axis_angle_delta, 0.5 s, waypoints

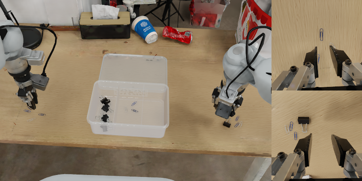R 619 -299 79, 26 -9 -96, 42 91 3, 34. L 627 356 58, 0 0 -100, -100 3 0, 20. Camera 8 -15 865, 66 1 -75, 4 -100 1

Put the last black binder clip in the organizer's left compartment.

right position: -0.1 -2.8 -1.0; rotation: -0.71 0.70 -0.11 1.1; gripper: 3.5
left position: 0.0 -0.1 0.0; rotation: 0.42 -0.20 -0.89 0.1; gripper: 1.9
